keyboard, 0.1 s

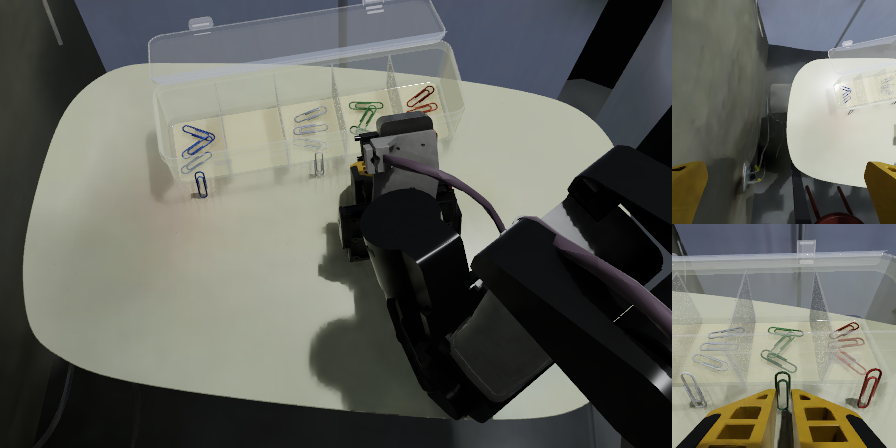R 56 681 330, -16 41 90, 98 -1 18, 7. L -263 385 262, 0 88 48, 100 0 0, 94. Camera 704, 2 93 37, 100 -2 0

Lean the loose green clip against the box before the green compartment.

R> d1 x1
